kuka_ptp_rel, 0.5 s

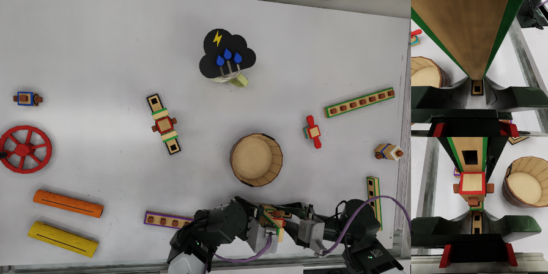R joints 17 83 24 7 -56 -47, 212 -106 37, 7 89 -44, 100 -8 -1, 31. L joints -43 105 40 34 49 27, 217 -48 40, -9 -93 -36, -99 10 -2, 31. Camera 449 208 702, -5 -17 -98, 4 -99 16

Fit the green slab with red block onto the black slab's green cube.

R: PTP_REL {A1 0.25, A2 0.25, A3 0.15, A4 0.68, A5 -1.14, A6 -0.27}
R: GRIP(19.6)
L: PTP_REL {A1 -1.22, A2 1.09, A3 2.24, A4 -0.09, A5 0.40, A6 0.69}
L: GRIP(19.9)
